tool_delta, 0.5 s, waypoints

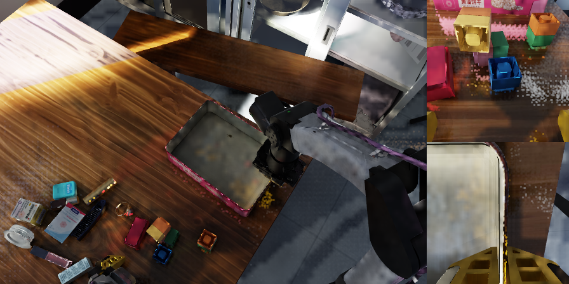R 140 765 282, 0 100 -3, 80 -2 -60, 2. L -155 781 68, 57 42 71, 80 -7 -60, 93. Camera 812, 0 90 44, 100 0 0

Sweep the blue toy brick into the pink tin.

R504498484500502500498 L491488511502503507500
